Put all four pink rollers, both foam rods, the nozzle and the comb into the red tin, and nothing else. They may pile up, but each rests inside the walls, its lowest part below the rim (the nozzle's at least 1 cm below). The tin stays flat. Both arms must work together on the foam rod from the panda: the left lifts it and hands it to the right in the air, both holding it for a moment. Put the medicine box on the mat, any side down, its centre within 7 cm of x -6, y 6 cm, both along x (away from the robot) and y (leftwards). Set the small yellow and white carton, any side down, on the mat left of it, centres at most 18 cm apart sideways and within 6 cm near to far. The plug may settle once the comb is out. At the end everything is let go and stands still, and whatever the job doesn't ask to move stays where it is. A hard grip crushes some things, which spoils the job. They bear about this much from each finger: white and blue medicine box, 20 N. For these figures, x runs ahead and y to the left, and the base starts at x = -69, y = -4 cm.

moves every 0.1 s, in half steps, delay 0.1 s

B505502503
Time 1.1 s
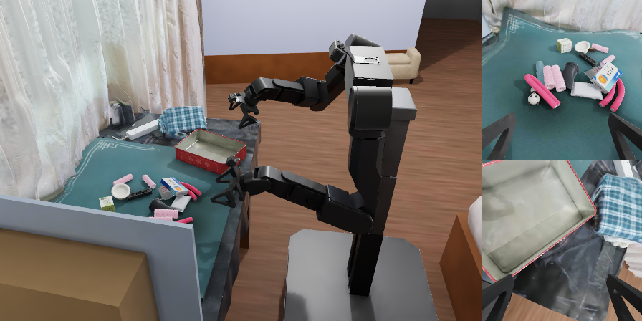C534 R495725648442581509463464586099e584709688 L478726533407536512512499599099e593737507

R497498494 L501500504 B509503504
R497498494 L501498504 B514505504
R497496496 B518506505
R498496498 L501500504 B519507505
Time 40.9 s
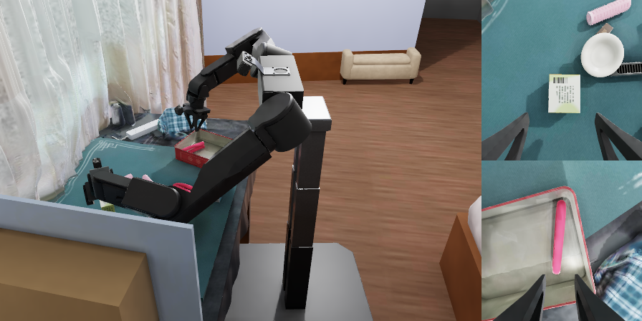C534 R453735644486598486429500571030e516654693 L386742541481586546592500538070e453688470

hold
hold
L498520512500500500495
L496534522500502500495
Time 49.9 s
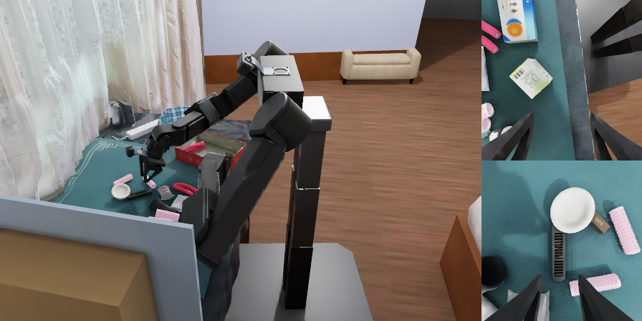C534 R413743571458589480456500590038e470704646 L486734531507596525595501470060e475686440

hold
R490524492
R482544486
R488546488
R494542494
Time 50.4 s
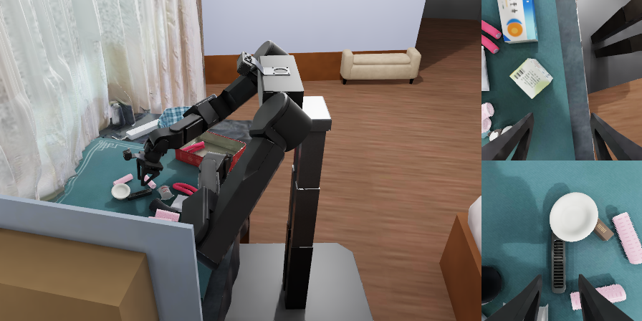C534 R410748569457588480456500590038e470705644 L486734531507596525595501470060e475686440

R492538496
R494538496
R498534494
R502532496
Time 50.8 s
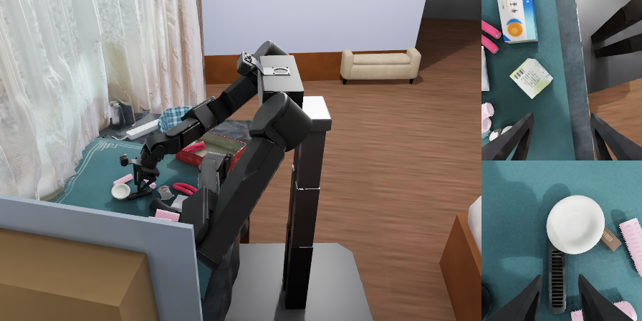C534 R407752568457588480456499590038e469706642 L486734531507596525595501470060e475686440

R504530498
R506528496
R506528494
R508528494
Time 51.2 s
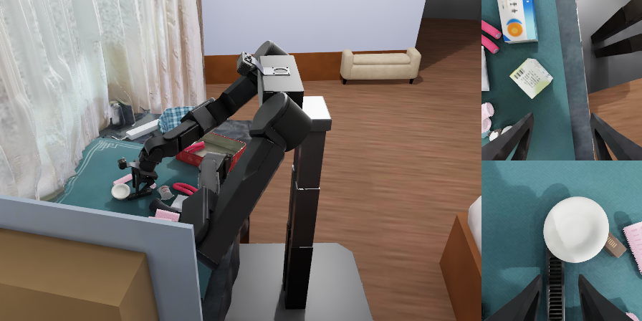C534 R405755567456588480457499590038e469707640 L486734531507596525595501470060e475686440

R510526496
R512522498
R514518498
R514516498
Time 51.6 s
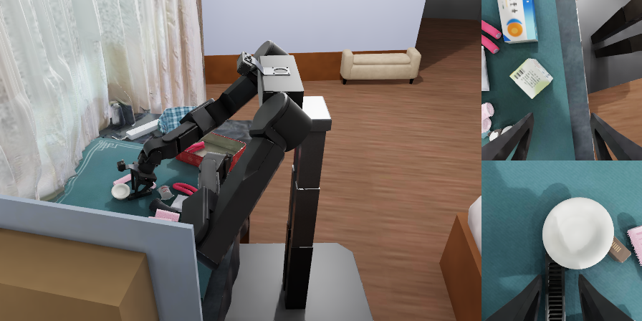C534 R404756567456588480457499590038e468707639 L486734531507596525595501470060e475686440

R514516498
R514516498
R514514498
R512512498
R506506498
